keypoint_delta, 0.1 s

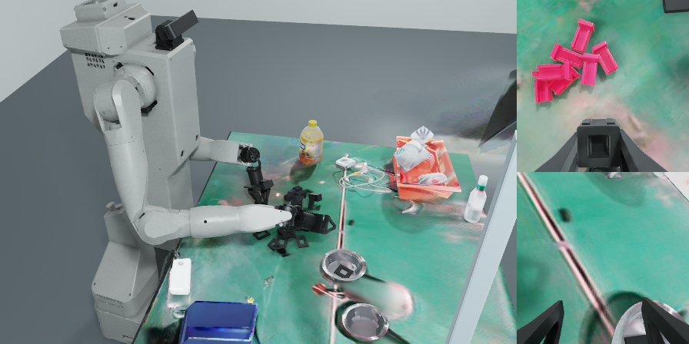R 247 1199 1408, 73 55 40, 65 -39 -66, 62. L 18 1297 1663, 24 88 -41, -86 0 -51, 30. Camera 1324, 0 56 83, 100 0 0

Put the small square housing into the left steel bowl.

R467514542531461506512454506 L501500500507501505493500497
